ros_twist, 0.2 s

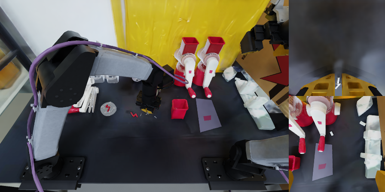R 276 -360 298, 43 -1 -90, -3 -100 0, 93. L 240 -19 12, 0 0 -100, -34 -94 0, 4. Camera -88 1 526, 63 -1 -78, 0 -100 1

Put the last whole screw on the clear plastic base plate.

right_twist: {linear: {x: 0.000, y: 0.000, z: 0.000}, angular: {x: 0.00, y: 0.00, z: 0.00}}
right_gripper: {position: 0.093}
left_twist: {linear: {x: 0.010, y: 0.013, z: 0.093}, angular: {x: 0.00, y: 0.00, z: 0.00}}
left_gripper: {position: 0.000}
